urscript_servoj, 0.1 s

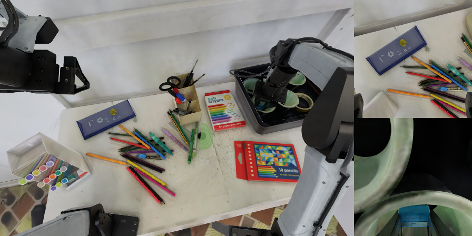R joints -5 131 109 -68 0 15, 442 -264 47, 0 1 -100, -33 -94 -1, 26. L joints 14 76 99 -85 6 10, 271 280 321, 48 1 -88, 3 -100 0, 98. Camera 58 -1 567, 51 9 -86, 10 -99 -4
servoj([-0.0789, 2.2884, 1.9005, -1.1806, -0.0079, 0.2575]) # right
rq_move(189) # right
servoj([0.2366, 1.3341, 1.7333, -1.4777, 0.0994, 0.1815]) # left
rq_move(0) # left

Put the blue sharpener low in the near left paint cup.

servoj([-0.0786, 2.2974, 1.9154, -1.1939, -0.0061, 0.2581]) # right
rq_move(150) # right
